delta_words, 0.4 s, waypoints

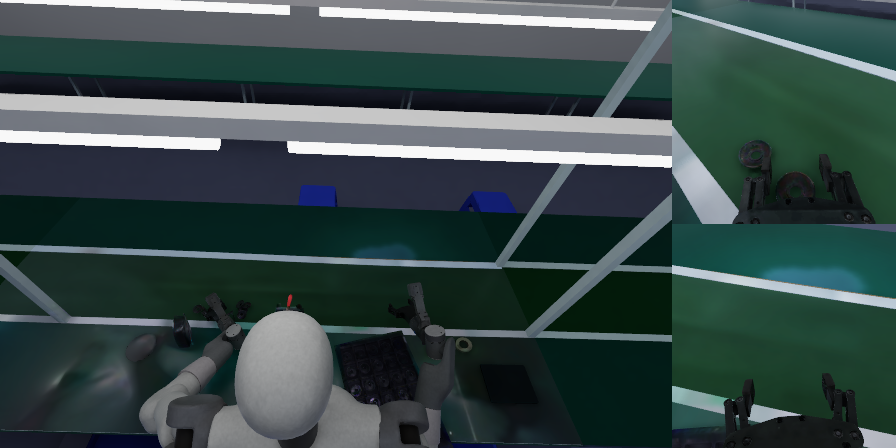R 282 1034 589, -19 56 81, 97 -5 25, 70. L -504 1216 672, -66 31 68, 71 -1 70, 50. Camera 1246, 2 71 70, 100 -3 0

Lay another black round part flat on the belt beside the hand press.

L right 47 up 29 near 31 tipnear 7 cw 4 tipright 5 close 1
